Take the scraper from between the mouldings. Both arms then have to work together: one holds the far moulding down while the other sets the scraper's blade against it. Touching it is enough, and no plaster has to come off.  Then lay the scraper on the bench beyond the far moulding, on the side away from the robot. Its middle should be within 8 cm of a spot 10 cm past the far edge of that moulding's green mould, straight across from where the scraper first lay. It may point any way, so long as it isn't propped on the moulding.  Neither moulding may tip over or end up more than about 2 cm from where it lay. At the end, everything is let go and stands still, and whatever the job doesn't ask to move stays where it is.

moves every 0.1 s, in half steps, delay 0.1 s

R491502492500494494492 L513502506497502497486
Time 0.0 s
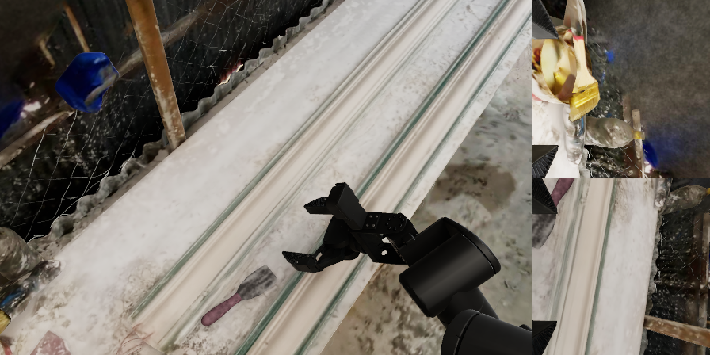C558 R510698345427559534542500591108e603682264 L382694269435525571574501567109e487691169

R482506481498488487492 L526506512495504496486
R468504473499478483486 L540506521493506496476e483494480
R462504467500474479489 L548512523490506494482e477494478
R459508465501472477485 L556512527488508492476
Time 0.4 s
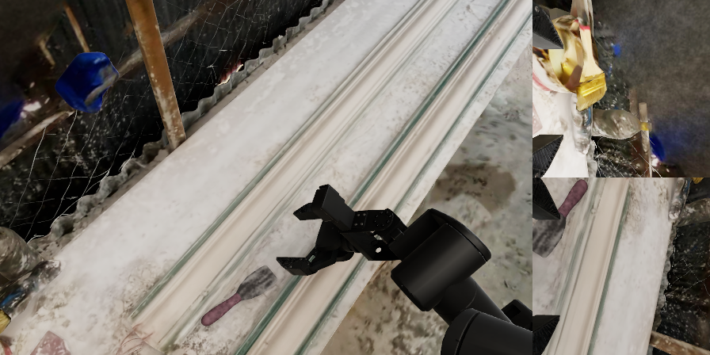C558 R507700341431568525532498595098e604681275 L388696271437531572575501566090e486691167

R455508464503470479489 L558510531490508494483
R458512463503472479485 L558510531490508494477
R458512463503472479490 L558512531491508492483e482496500
R459514465504472477486 L556512530491508492476e479496500
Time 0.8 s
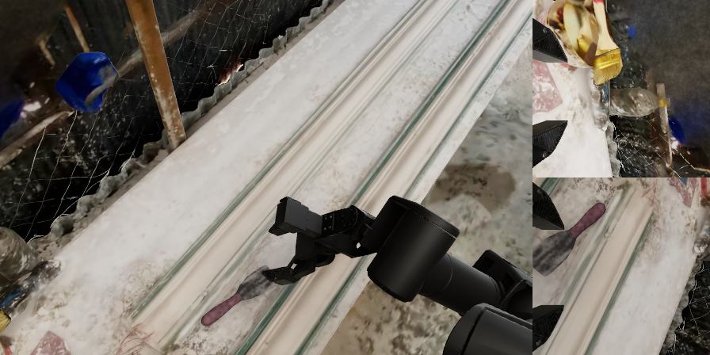C558 R499702333438578512511493599081e601675296 L399700277443540572579502561064e484691168

R462516470507474474490e471396650 L553516527488508495483
R464514477509476474485e450388647 L556516530490508494477
R461514472511472469489e425388642 L556516530491508492483
R461518472515468468485e404392626 L555518529491508492476e488498516
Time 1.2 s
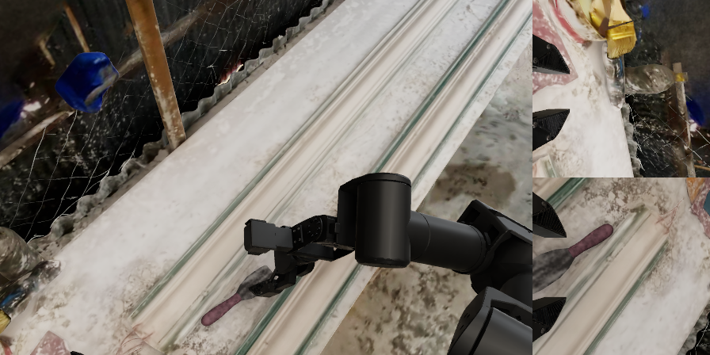C558 R491707326447585504492491599066e595664314 L410704282449549571582502557039e482690170

R463520479517468468490e395406600 L555520529491508492483e487498515
R466526484516470472491e398428566 L550524525490508494479
R471524488513474479495 L547524525491506495485
R479516490509482487500 L534516519494504495491
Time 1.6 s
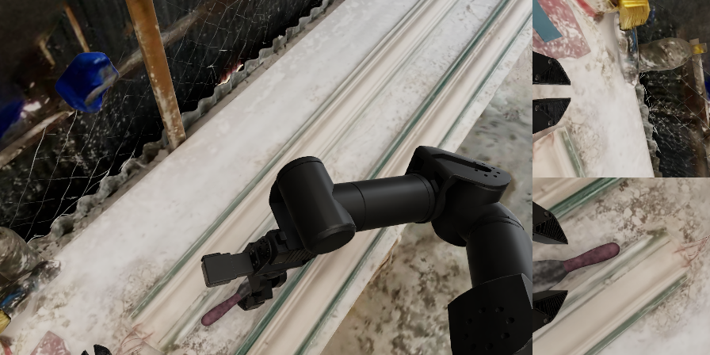C558 R485713320465594502469486594053e577648332 L421708287456556570585502553014e480690174

R485518490508484488500 L525516514494504495490e482496508
R488522492509484487500 L522514511493504496493e475494505
R491522492509486487500 L516514509494504498500
R493514496506488490500 L516510509495504496500
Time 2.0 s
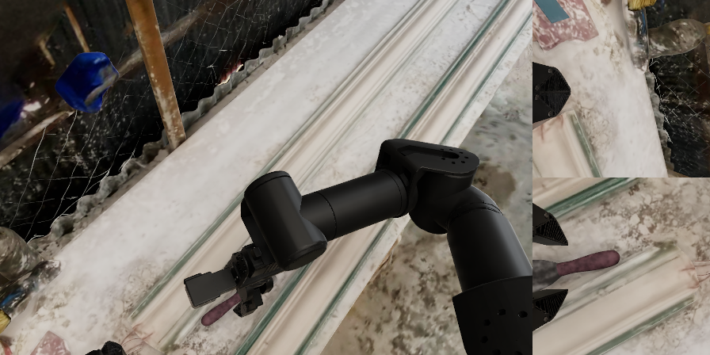C558 R482717318474596504457485589052e567644335 L427711290459561568586501550000e479690177

R494512500506488490500 L513510506495504496500
R494512500508488488500 L512506508494504498500e475492505
R498512499509488487500e455464506 L512508505493504496500e470492504
R499510502509486487500 L505508504494502498500
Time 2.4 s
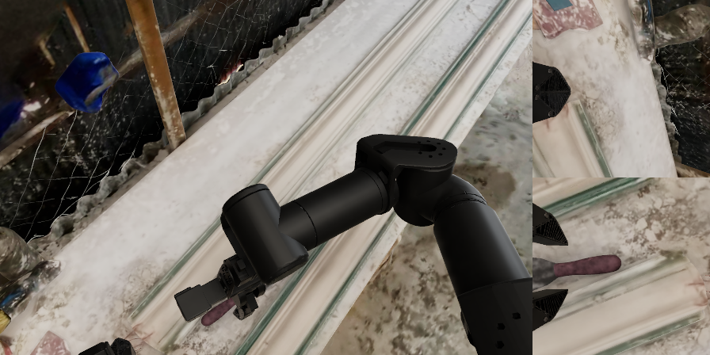C558 R482721317482598506448485584052e559640336 L430713292463564567588500548000e476689178

R496504505505492494500 L503504503
R496504502507492492500 L507504504497502497500e476492500
R499508502509486487500e453466499 L507506504494504495500e468488504
R498504499508490491500e466468500 L497504500
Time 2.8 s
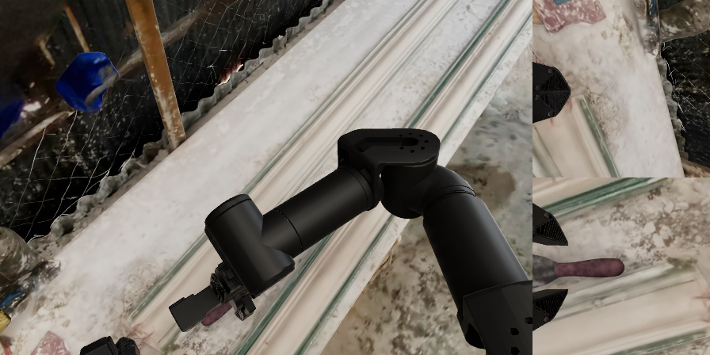C558 R481722317488599510441485579051e552635336 L432714292466567566589499546000e473688179

R499498507
R499498504
hold
hold
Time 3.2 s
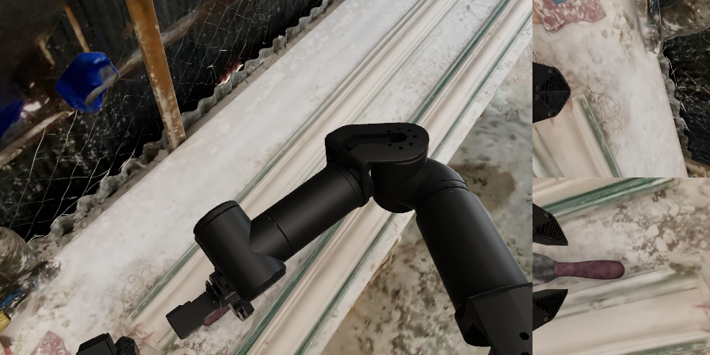C558 R481722317491599512439484577051e548632336 L431714292467568565589499546000e471687180

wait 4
R500510503498500499488
R498518506498500499488
R500526506498500499484
R502526501498500499490e493484502
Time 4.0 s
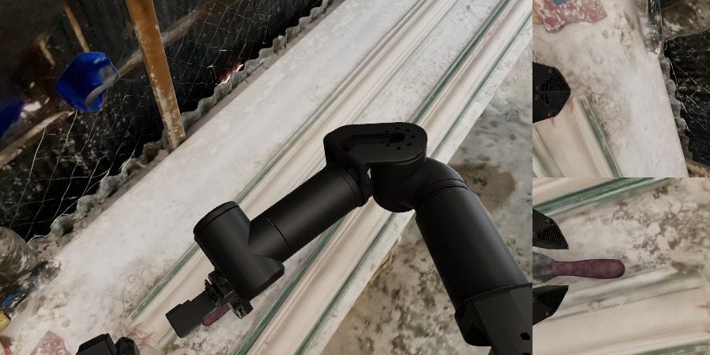C558 R481725318491599512439485578041e548632336 L431714292467568565589499546000e471687180

R503524500498500499494e490480502
R498512506
R500512503
R500514500
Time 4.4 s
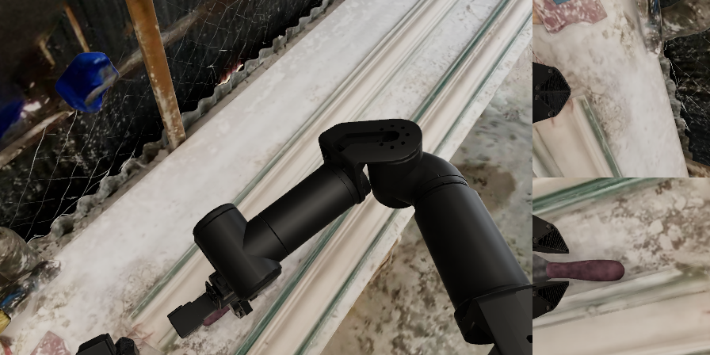C558 R481729318492599511439486578033e547629336 L431714292467568565589499546000e471687180

R501516498e493488499
R503514497e490484499
R499508504
R499508502
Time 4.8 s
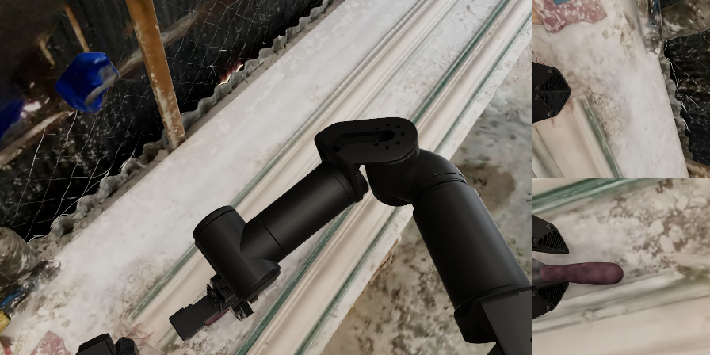C558 R481731318492599511439486578033e546628336 L431714292467568565589499546000e471687180

R498506499500500500468
R500504500500500500468
R500502500500500500478
R501502498500500500479
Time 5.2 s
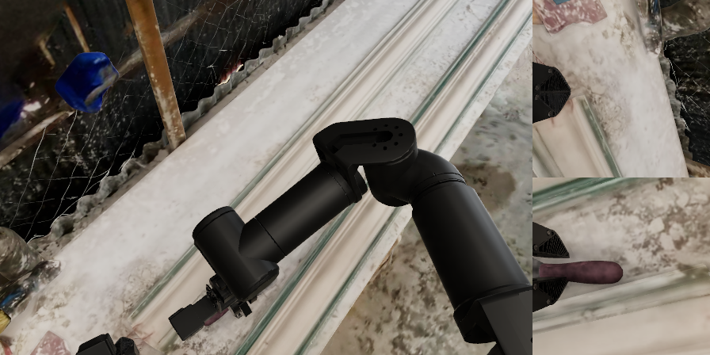C558 R481732318492599511439486578023e545628336 L431714292467568565589499546000e471687180

R501502498500500500479
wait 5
R499484504 L508502509
R498468509497498500490 L517502520
R490446523493494508490 L531502535
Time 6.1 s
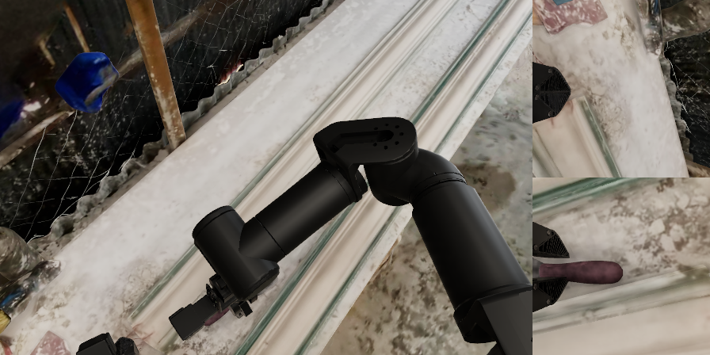C558 R481730318492599510438487578023e547627336 L432715293466569565589500546000e471687180

R486438538488488514490 L537502543e491494519
R492458530494492510490 L526502528e478490504
R496466539494492510490 L522506524
R492460543484484515490 L528508532
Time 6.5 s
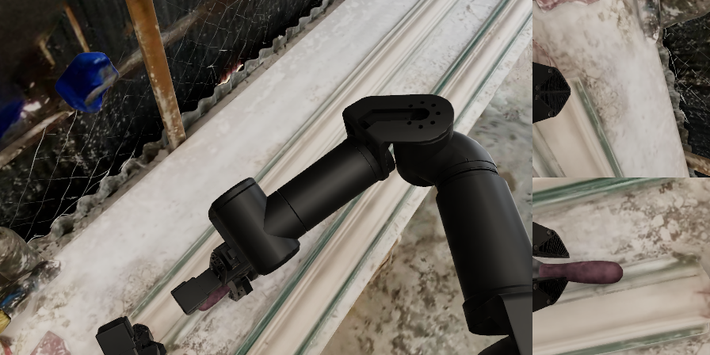C558 R479721323485599502434488574023e556619339 L437715299467568565589500546000e470687184

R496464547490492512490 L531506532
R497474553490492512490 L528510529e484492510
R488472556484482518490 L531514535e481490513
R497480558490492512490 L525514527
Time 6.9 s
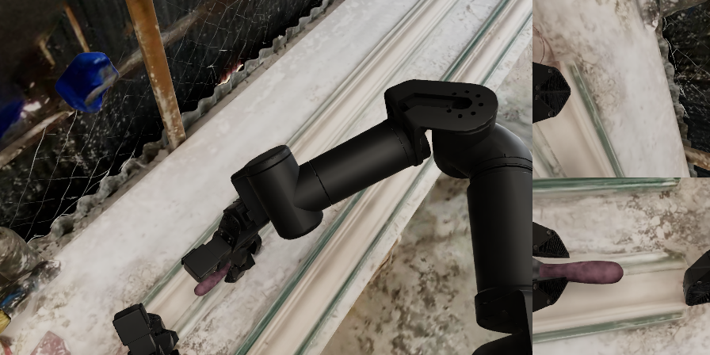C558 R477715331475596490427488567022e568615340 L442717305466568565588499547000e470686187

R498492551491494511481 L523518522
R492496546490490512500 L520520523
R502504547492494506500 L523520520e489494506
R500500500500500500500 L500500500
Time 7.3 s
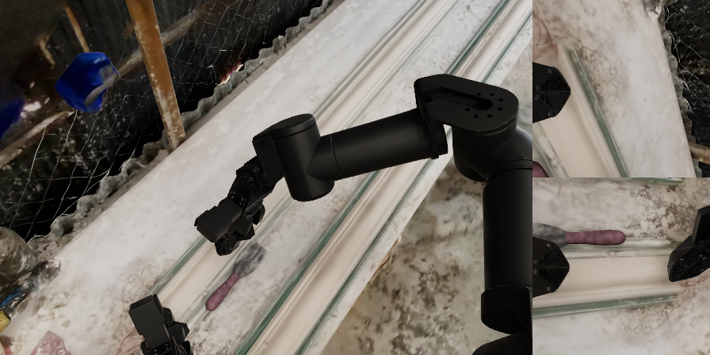C558 R475712341468593480424487563000e574616340 L446721309467568565589499546000e469686189

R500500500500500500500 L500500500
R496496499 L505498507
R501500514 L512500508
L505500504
